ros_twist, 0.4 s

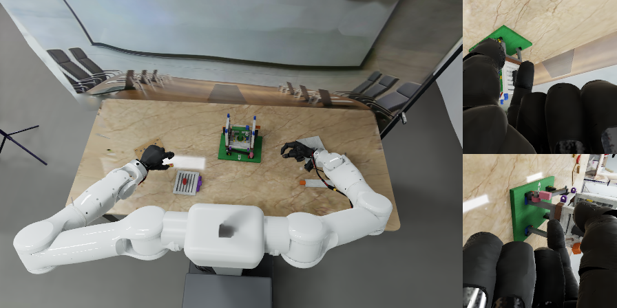R 456 -234 153, -12 99 5, -79 -13 59, 23, tips 9 -130 187, 11 -162 187, -3 -130 114, 11 -124 105, 25 -126 96. L 350 269 240, 8 -45 -89, 97 -17 17, 25, tips -15 140 200, -14 163 188, -25 138 99, -4 131 97, 12 130 94. Camera -166 -34 1308, 47 3 -88, 5 -100 -1

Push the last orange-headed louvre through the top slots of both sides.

right_twist: {linear: {x: -0.042, y: -0.022, z: 0.000}, angular: {x: -0.38, y: -0.20, z: 0.42}}
right_gripper: {position: 0.026}
right_thumb: {thumb_x: 0.000, thumb_y: 0.000, thumb_z: 0.000}
right_index: {index_x: 0.000, index_y: 0.000, index_z: 0.000}
right_middle: {middle_x: 0.000, middle_y: 0.000, middle_z: 0.000}
right_ring: {ring_x: 0.000, ring_y: 0.000, ring_z: 0.000}
right_little: {little_x: 0.000, little_y: 0.000, little_z: 0.000}
left_twist: {linear: {x: 0.000, y: 0.000, z: 0.000}, angular: {x: 0.00, y: 0.00, z: 0.00}}
left_gripper: {position: 0.027}
left_thumb: {thumb_x: 0.000, thumb_y: 0.000, thumb_z: 0.000}
left_index: {index_x: 0.000, index_y: 0.000, index_z: 0.000}
left_middle: {middle_x: 0.000, middle_y: 0.000, middle_z: 0.000}
left_ring: {ring_x: 0.000, ring_y: 0.000, ring_z: 0.000}
left_little: {little_x: 0.000, little_y: 0.000, little_z: 0.000}
